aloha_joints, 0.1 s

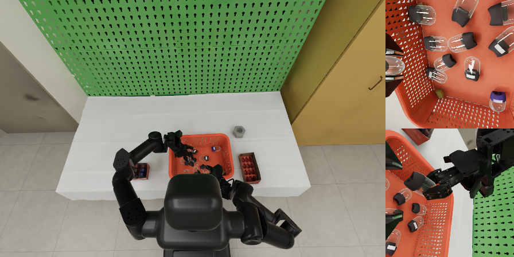R joints 15 -48 26 -146 -54 32 -24, 339 -47 223, 70 59 -41, 56 -81 -20, 54. L joints -70 34 -87 -73 179 50 60, 425 30 189, -24 -54 -81, 18 -84 51, 24. Camera -89 -21 1403, 53 3 -85, 1 -100 -2
[-1.229, 0.598, -1.523, -1.277, 3.121, 0.869, 1.053, 0.23, 0.264, -0.835, 0.459, -2.544, -0.943, 0.551, -0.421, 0.52]

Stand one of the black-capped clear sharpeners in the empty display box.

[-0.967, 0.494, -1.162, -1.282, 3.129, 0.706, 1.325, 0.00, 0.377, -0.991, 0.407, -2.582, -0.802, 0.441, -0.389, 0.52]
